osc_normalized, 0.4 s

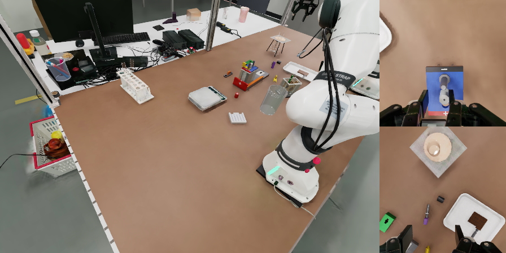R 534 -347 311, 0 0 -100, -76 -64 0, 66. L 163 -146 118, 2 -3 -100, -89 46 -3, 34. Camera 4 1103 672, 47 -47 -75, -64 -76 8

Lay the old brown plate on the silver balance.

[0.000, 0.000, 0.000, 0.000, 0.000, 0.000, -0.50, 0.080, 0.170, 0.366, -0.117, -0.207, 0.092, 0.23]
